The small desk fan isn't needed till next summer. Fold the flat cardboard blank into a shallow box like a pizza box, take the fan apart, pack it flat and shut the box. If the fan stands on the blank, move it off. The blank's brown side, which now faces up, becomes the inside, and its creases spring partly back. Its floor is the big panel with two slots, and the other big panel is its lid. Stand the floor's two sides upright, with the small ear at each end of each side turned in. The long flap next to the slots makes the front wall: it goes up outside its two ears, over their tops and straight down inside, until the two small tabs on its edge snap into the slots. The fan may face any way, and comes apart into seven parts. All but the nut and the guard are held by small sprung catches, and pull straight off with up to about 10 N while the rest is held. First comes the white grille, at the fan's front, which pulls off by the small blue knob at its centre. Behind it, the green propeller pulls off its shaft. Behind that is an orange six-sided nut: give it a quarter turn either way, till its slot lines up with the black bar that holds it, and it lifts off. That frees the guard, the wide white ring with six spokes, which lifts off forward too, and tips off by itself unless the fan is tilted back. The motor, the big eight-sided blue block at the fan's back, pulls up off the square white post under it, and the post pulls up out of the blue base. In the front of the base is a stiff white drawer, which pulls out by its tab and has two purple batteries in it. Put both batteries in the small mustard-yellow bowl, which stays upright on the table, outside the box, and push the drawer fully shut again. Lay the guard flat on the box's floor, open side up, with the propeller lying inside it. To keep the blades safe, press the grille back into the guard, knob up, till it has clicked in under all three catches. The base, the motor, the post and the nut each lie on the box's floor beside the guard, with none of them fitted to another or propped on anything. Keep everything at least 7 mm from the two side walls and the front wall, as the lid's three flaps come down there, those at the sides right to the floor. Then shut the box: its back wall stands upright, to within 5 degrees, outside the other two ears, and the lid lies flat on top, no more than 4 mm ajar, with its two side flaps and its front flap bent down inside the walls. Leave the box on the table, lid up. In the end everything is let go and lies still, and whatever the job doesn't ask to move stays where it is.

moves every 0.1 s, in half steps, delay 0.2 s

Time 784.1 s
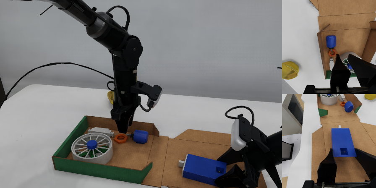C527 R546605353434571524534501594064 L492592379500600497474497404031

L626496437492508461500
L626498437493508463500
L628498436493508463500
L588496460495504474500
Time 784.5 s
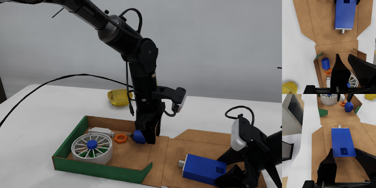C527 R546605353434571524534501594064 L511592368518598491468498405031

L548496483499500484500
L518496500500498492500
L510498508501496496500
L507498507
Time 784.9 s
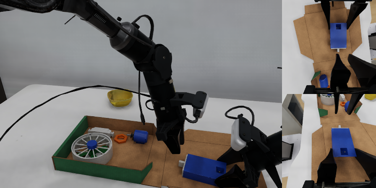C527 R546605353434571524534501594064 L524592360530595487464498407031

L505498507
L505498505
L503498506
hold
